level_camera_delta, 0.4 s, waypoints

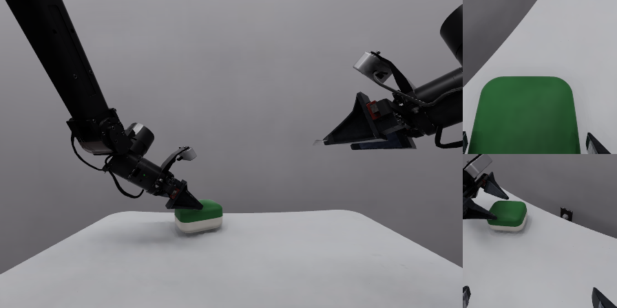R 182 -3 334, -59 38 71, 79 9 61, 88. L -95 128 495, 74 56 37, 45 -1 -89, 87. Camera 195, 0 4 100, 100 1 0

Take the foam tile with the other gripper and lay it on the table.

R500500500 L498520502500499501501
